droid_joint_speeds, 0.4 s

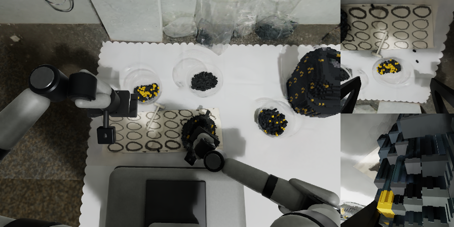R joints -12 45 -66 -113 -90 15 -83, 320 -129 52, 21 -34 -91, 61 78 -15, 29. L joints -34 67 -31 -125 -20 -52 -90, 356 185 322, -1 -1 -100, -3 100 -1, 89. Camera 198 9 939, 25 3 -97, 4 -100 -2

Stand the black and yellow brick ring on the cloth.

[0.00, -0.02, 0.00, 0.01, -0.01, 0.00, -0.02, 0.86, 0.00, 0.00, 0.00, 0.00, 0.00, 0.00, 0.00, 0.01]
